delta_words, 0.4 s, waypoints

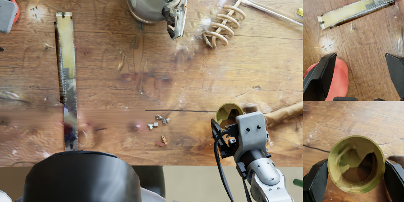R 280 804 0, -15 72 67, 98 1 21, 60. L -157 752 160, 47 86 -19, -31 -4 -95, 64. Camera 853, 15 99 5, 99 -15 0

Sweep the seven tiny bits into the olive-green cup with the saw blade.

R left 22 up 1 near 56 tipaway 1 cw 1 close 14 L right 37 down 23 away 6 tipaway 7 cw 26 tipleft 9 close 1
